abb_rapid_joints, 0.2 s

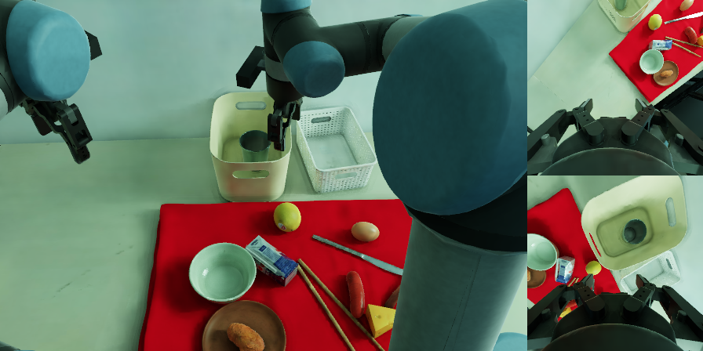R joints -167 -79 105 -120 -94 -53, 507 -55 205, 7 -6 -100, 91 -41 9, 85. L joints -204 -117 116 -90 -89 18, 332 297 348, 3 1 -100, -67 -74 -3, 85. Camera -163 23 788, 69 -3 -73, -4 -100 0
T_ROB_R: MoveAbsJ [-166.6,-78.6,105.2,-120.0,-93.9,-52.5], vmax, fine, tool0;
T_ROB_R: g_MoveTo 84.6;
T_ROB_L: MoveAbsJ [-203.6,-117.3,116.1,-90.0,-88.9,18.2], vmax, fine, tool0;
T_ROB_L: g_MoveTo 85.0;

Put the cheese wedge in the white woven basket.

T_ROB_R: MoveAbsJ [-173.6,-87.4,118.3,-119.9,-93.9,-44.0], vmax, fine, tool0;
T_ROB_R: g_MoveTo 84.8;
